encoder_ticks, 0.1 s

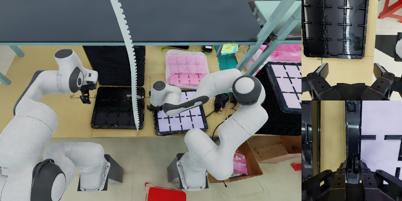R joints 125 -51 -105 -146 -76 131 31, 356 -85 52, -1 3 -100, 8 -100 -3, 19. L joints -1 -40 1 -152 -1 112 44, 331 299 320, -1 -2 -100, -100 -1 1, 85. Camera -156 -26 1135, 49 -2 -87, -2 -100 1
3470,1468,850,387,1188,3537,2400,19,2038,1593,2057,313,2037,3320,2551,85

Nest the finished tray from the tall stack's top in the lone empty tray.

3479,1446,843,413,1211,3514,2371,0,2038,1593,2057,313,2037,3320,2551,85
